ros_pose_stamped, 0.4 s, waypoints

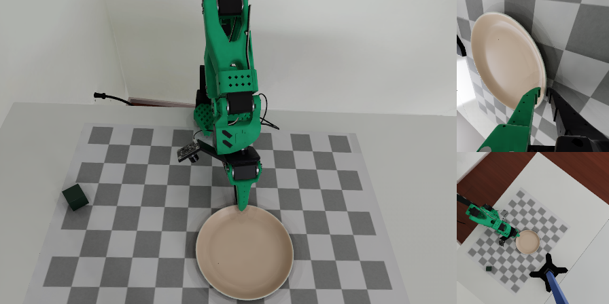R 175 36 25, 51 11 -85, -84 -16 -52, 6. Camera 415 -10 469, -61 4 -79, -3 100 7
pose: {position: {x: 0.1749, y: 0.0357, z: 0.0252}, orientation: {x: -0.744, y: 0.611, z: -0.168, w: 0.212}}
gripper: {position: 0.0061}

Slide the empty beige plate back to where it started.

pose: {position: {x: 0.1749, y: 0.0356, z: 0.0268}, orientation: {x: -0.745, y: 0.611, z: -0.165, w: 0.209}}
gripper: {position: 0.0201}
